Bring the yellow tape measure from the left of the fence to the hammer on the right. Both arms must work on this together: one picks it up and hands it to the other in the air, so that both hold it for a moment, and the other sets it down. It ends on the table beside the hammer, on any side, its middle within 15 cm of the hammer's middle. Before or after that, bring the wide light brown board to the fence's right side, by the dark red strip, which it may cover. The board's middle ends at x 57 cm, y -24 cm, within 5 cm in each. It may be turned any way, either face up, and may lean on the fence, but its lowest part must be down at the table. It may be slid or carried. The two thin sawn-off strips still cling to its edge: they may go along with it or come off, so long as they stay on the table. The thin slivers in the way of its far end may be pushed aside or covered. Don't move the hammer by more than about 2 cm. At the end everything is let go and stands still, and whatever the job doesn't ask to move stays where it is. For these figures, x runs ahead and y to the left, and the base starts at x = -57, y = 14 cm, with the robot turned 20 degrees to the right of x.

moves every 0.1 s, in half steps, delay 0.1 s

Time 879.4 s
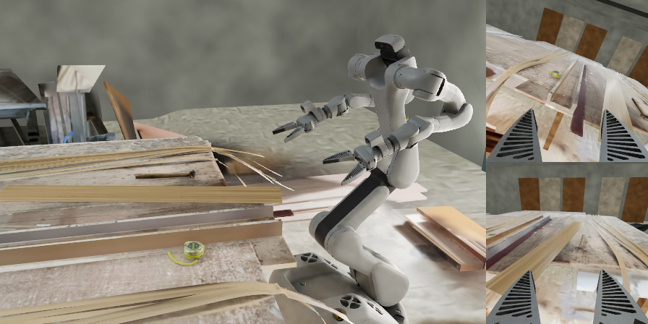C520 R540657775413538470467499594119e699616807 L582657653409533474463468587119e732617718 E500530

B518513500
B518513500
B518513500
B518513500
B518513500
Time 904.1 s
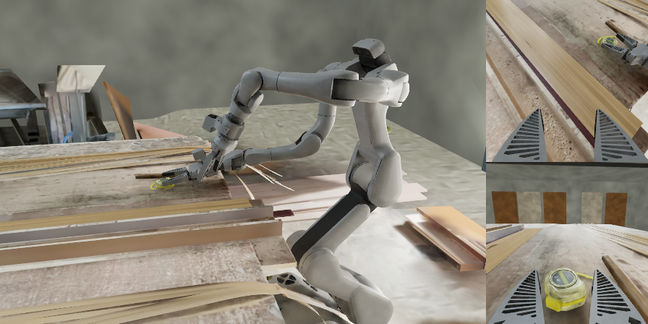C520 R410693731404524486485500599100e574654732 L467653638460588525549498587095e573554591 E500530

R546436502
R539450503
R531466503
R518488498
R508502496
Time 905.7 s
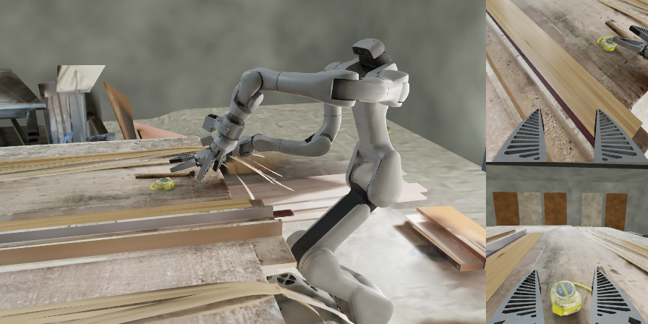C520 R419677732404524485485500599100e586657733 L467653638460588525549498587095e573554591 E500530

hold
hold
hold
hold
hold
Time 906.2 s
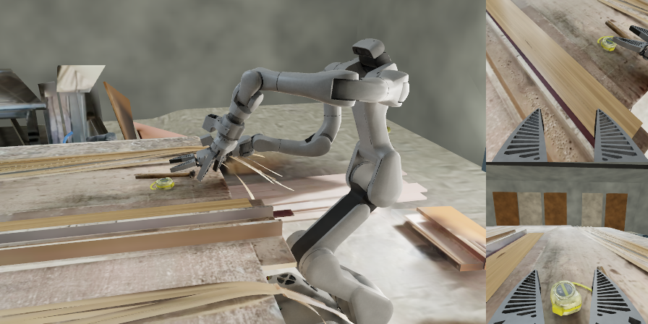C520 R419677732404524485485500599100e586657733 L467653638460588525549498587095e573554591 E500530

hold
hold
hold
hold
hold
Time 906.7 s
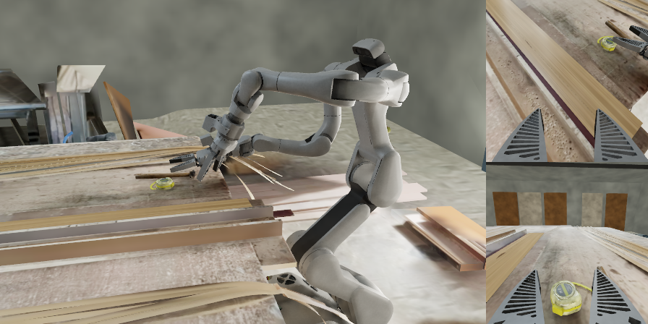C520 R419677732404524485485500599100e586657733 L467653638460588525549498587095e573554591 E500530

done
